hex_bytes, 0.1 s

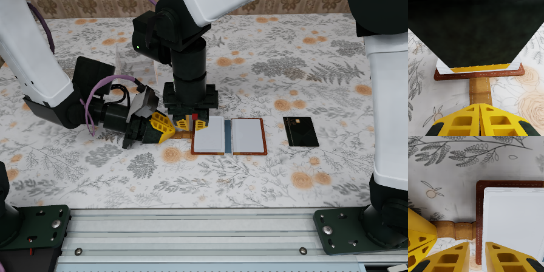R -34 421 374, -2 100 0, 100 2 -1, 13. L -85 444 377, 93 37 -3, -5 4 -100, 0. Camera 457, -2 77 63, 100 2 0

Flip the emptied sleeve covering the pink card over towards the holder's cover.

7FF7FC7FC800800800DA17FF7F47FD800800800FFF
